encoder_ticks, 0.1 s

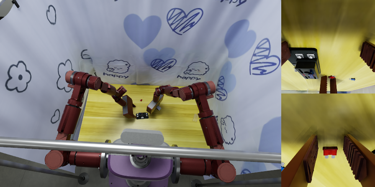R joints 21 109 97 75 0 35 144, 467 -90 15, 0 0 -100, -82 57 0, 31. L joints 158 -101 -100 -88 123 24 -61, 433 69 16, 7 -44 -89, 98 17 -1, 91. Camera -119 4 1270, 50 2 -86, 7 -100 2
2288,3288,3151,2897,2050,2447,3691,31,3844,894,913,1052,3443,2319,1358,91

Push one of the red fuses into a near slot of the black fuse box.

2284,3288,3151,2894,2050,2444,3690,32,3844,894,913,1052,3443,2319,1358,92
